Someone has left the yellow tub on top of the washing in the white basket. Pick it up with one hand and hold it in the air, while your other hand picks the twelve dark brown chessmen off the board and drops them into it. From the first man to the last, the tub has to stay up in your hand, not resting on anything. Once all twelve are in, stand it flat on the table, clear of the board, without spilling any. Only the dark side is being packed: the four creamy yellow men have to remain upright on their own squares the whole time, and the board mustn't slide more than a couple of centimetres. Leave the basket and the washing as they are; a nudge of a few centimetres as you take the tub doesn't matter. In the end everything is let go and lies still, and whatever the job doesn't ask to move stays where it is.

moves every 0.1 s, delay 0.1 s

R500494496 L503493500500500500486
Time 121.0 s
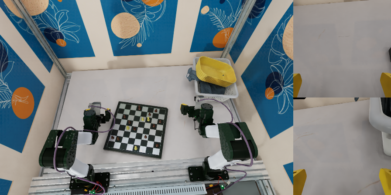C556 R561718385479542589598515516093 L421721377493544589600507504093

R500487492 L505485499500500500486
R500480488 L507480500499504501484
R500475486 L509472502500508502491
R500478485500500500494 L510472505500511504487
R501484484498500500494 L513474505499515505491
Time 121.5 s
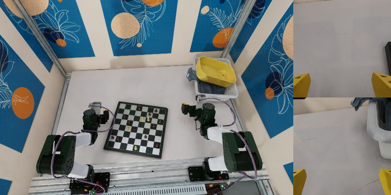C556 R561711382479539590598515516092 L422719376495548588600508501069

R501487485496500500495 L514477503498517505486
R500487487496500500500 L514478503497518505490
R499485490496500500500 L514477502498519506486
R500481493497501500500 L516477502498519506491
R500475496498502500500 L518478501498520506486
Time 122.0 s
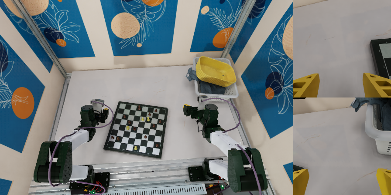C556 R561707376479544588598515515086 L427714376510554584597514479045

R500470498 L518478500498520506490
R500469498499502500495 L518478500498521506490
R502469498498503500495 L519478499498521505495
R502469499498504499500 L520479499498521505500
R502468499498504499500 L520480498497522505500
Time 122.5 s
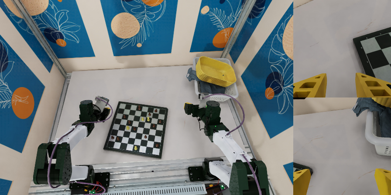C556 R560699375479546586598515515082 L433711376524560577590517459031

R503467499498505500500 L521483497497522506500
R504465499498505500500 L522487496496523506500
R504463499498505500500 L523493495494523506500
R504462500498505500500 L524497494493523506500
R505463503497505499500 L526497493493523506500
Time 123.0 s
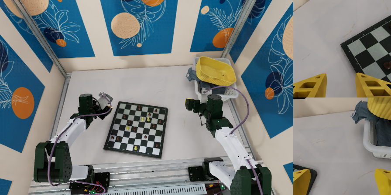C556 R560690376482550585598515512082 L439707376535566567576521439031

R506464506497505499500 L527496492493524505500
R508470511496505499500 L526496492493524505500
R509477515495505499500 L525496492493523505500
R512482520494505499500 L525497490493523505500
R514482524495505499500 L525498489493523505500
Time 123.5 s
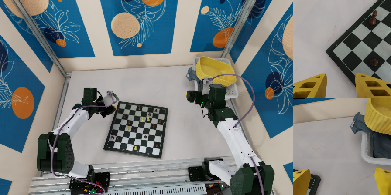C556 R561678380484553583598515510082 L446707376544574551557521421031

R517483528496506499500 L524498489493523505500
R517484529496506499500 L523498489492522504500
R516487531496505499500 L523498488492522504500
R517489532497505499500 L522498488492522504500
R518491532497505499500 L522498487491522504500
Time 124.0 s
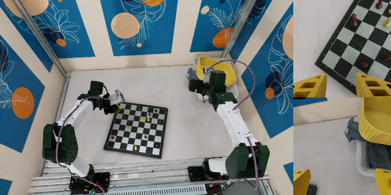C556 R565675393488559580599515504082 L454707376549580535535519408031

R517493532497505499500 L522498486491522504500
R516493532497504499500 L516498486492516502500
R516494531497504499500 L510498485494511500500
R517495530496504499500 L505498487494506499500
R516496529496504498500 L505497490495504498500
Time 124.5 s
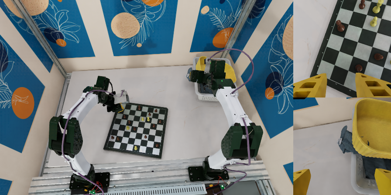C556 R569675407492564577599514498082 L459707375549585522516515403031

R516497527496504498500 L505496493496503498500
R515498524496504498500 L506495494497503497500
R513498516497503498500 L505496495498503498500
R513498514498503498500 L504498496498502498500
R513498512498503498500 L503500497
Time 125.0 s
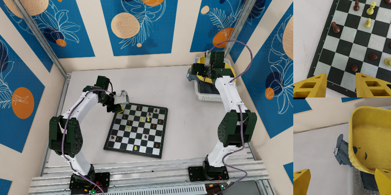C556 R572676416493566574599514496082 L459706374550584519514513402031

R513497514498503498500
R512498512498503498500
R511498509498503498500
R510499508498503498500
R511498509499503498500
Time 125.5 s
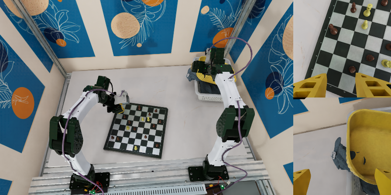C556 R573676421494568573599514495082 L460706373552584517514512402031

R512498510499503497500
R512499510498503497500
R511498508499503497500
R510498505499503498500
R509498502499503498500
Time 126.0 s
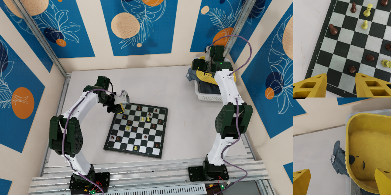C556 R574677424495569572599514494082 L460706373552584517514512402031

R509497502500503498500
R509497502500503498500
R509498502500503498500
R508498502
R505499501
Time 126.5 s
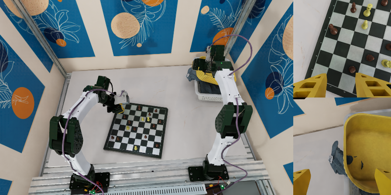C556 R575676424496569572599513492082 L460706373552584517514512402031

R502500501
hold
hold
hold
hold
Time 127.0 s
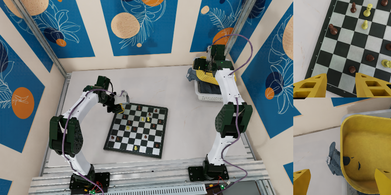C556 R576676424498569572599512491082 L460706373552584517514512402031

R500502510500500500490
R501504520500500499490
R502508529500501499485
R502514530499501499490
R501520530499501499483
R500524531499501499488
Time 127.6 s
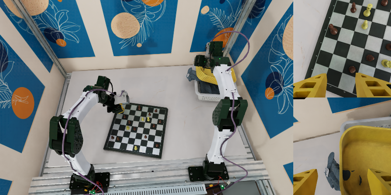C556 R577678434500569573599511490060 L460706373552584517514512402031

R499527527500501499485
R498527524500501499491
R498520518501500500495
R498510518504500500500
R496499514506500500460
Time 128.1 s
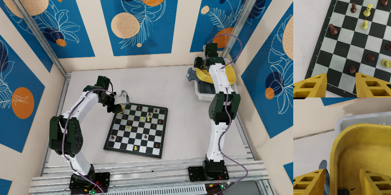C556 R578691442502573569599509488042 L460706373552584517514512402031

R496493512506500500460
R497492510506500500480
R498494507504500500500
R498494507504500500495
R498494507504500500495
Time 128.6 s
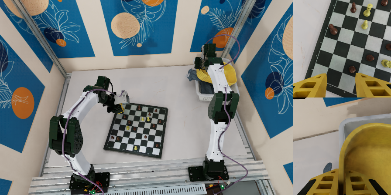C556 R577692443501572570599509489005 L460706373552584517514512402031

R494487504504500495495
R491480500503500490495
R489472495502500485495
R484466492502499482495
R483465486500499480495
R487464481498500478495
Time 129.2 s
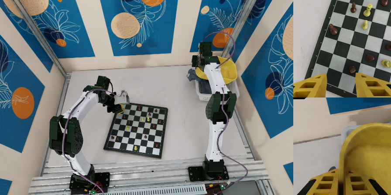C556 R573687444509569572599499488005 L460706373552584517514512402031

R496467482498500483495
R503471485500501488495
R507479487499501492495
R507484487499501494495
R506483488499500495495
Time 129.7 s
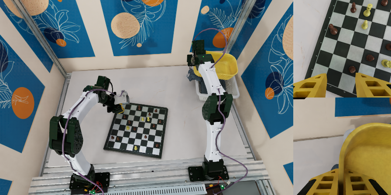C556 R569683443517567572598486489005 L460706373552584517514512402031

R504483489500499496495
R503483490500499497495
R502481492
R502484494
R501489497
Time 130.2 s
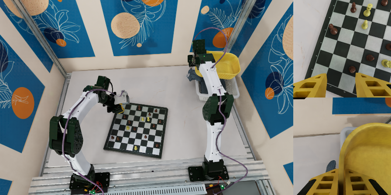C556 R570681440519568571598482490005 L460706373551584517514512402031

R500496500
R500502501
R500504502
R500503502
R500503502
R500503502
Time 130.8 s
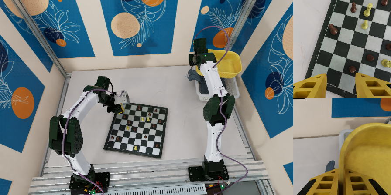C556 R570678440520567572598482490005 L460706373551584517514512402031

R500504502
R500505502
R500506501
R500506501
R500506501
R499506497500499500495
R498506492499497500495
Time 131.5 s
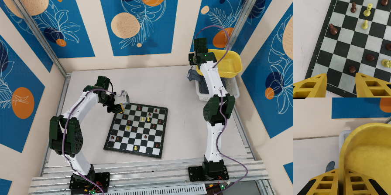C556 R570677440520566572598482490005 L460706373551584517514512402031

R496505488500496500495
R495494485503494500495
R493481485506492501495
R492474486508491501495
R491476486509490501495
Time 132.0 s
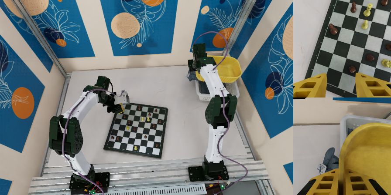C556 R570684433518571568598480495005 L460706373551584517514512402031

R490483483507490501495
R489489481506489501495
R489489481506488501495
R488488480506487502495
R488486479506487502495
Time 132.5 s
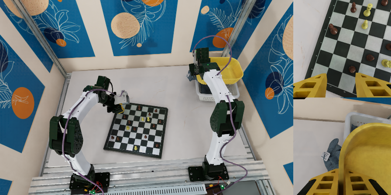C556 R568683425511570570598480504005 L460706373551584517514512402031

R486486476506486502495
R485487474506485501495
R484489470506484501495
R484490469506483501495
R483491466506482502495
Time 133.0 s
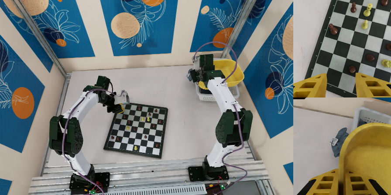C556 R566682413502570571597481517005 L460706373551584517514512402031

R482491465506481502495
R481492462506480502495
R480493460505479501495
R483493472505483501495
R482495471505482501495
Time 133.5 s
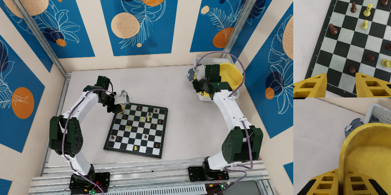C556 R563680397489569572592480534005 L460706373551584517514512402031

R481500466503481502495
R483503469502483502495
R482500466502482502495
R480501461501481502495
R482506463499483502495
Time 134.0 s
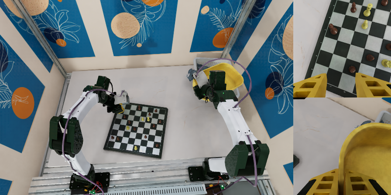C556 R560678385476566571585478548005 L460706373551584517514512402031

R481506458499482502495
R480507456499480502495
R481509458498481502495
R480509455498480502495
R479509454498479502495
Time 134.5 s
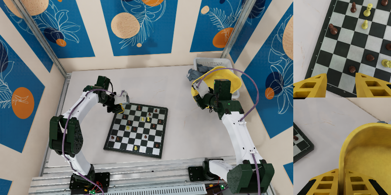C556 R558678372467566568576477560005 L460706373551584517514512402031

R480511456497481502495
R479510453497480503495
R478510451497479503495
R480511458497482503495
R479512456497481504495
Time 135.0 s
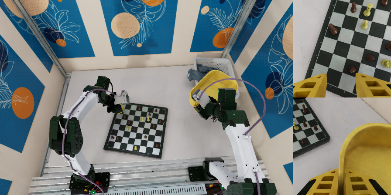C556 R555678358457566561564475572005 L460706373551584517514512402031

R479514454496480504495
R481513461496483504495
R480515459496482504495
R479518457496480504495
R479525454496479504495
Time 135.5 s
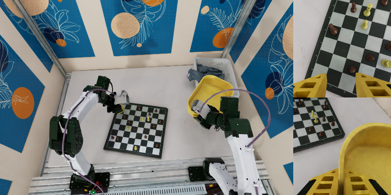C556 R552680344448567553550474582005 L460706373551584517514512402031

R479527453496479505495
R480530458496479505495
R481531462496480506495
R482532468496480506495
R483532471497481507495
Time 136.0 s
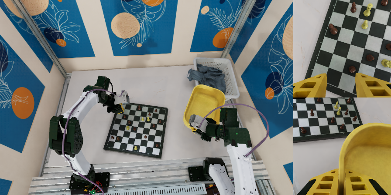C556 R550689332442570542535474590005 L460706373551584517514512402031

R483531475497481507495
R484531478498482507495
R484530481498482507495
R485529484499483508495
R487520488499487509495
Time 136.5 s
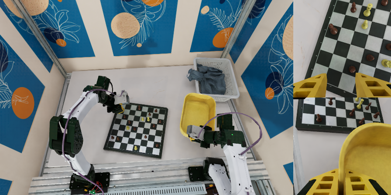C556 R548702326437572531519476595005 L460706373551584517514512402031

R488515492500490509495 L501507499500500502500
R488510494501493509495 L502512497500500504500
R487510494501494509495 L503515497500500504500
R487509494500495509495 L503513500501500504500
R487507494499495510495 L502509505502499503500
